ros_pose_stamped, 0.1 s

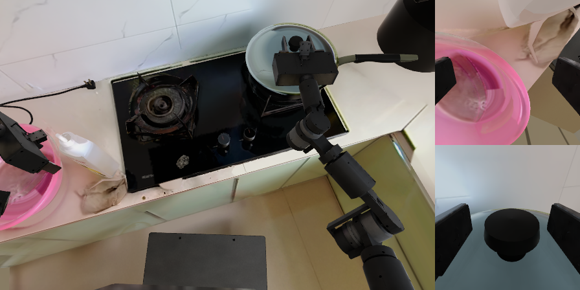R 736 -282 236, 98 4 -17, 4 -100 0, 66. L 370 413 185, -2 -1 -100, -67 -74 3, 86. Camera 159 -76 832, 37 3 -93, 3 -100 -2
right_pose: {position: {x: 0.7365, y: -0.2822, z: 0.2358}, orientation: {x: -0.766, y: -0.017, z: -0.643, w: 0.014}}
right_gripper: {position: 0.0657}
left_pose: {position: {x: 0.3701, y: 0.4130, z: 0.1846}, orientation: {x: 0.934, y: -0.358, z: -0.009, w: 0.011}}
left_gripper: {position: 0.0860}

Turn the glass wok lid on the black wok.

right_pose: {position: {x: 0.7367, y: -0.2856, z: 0.2347}, orientation: {x: -0.762, y: -0.076, z: -0.639, w: 0.064}}
right_gripper: {position: 0.0641}
left_pose: {position: {x: 0.3701, y: 0.4129, z: 0.1847}, orientation: {x: 0.934, y: -0.358, z: -0.010, w: 0.011}}
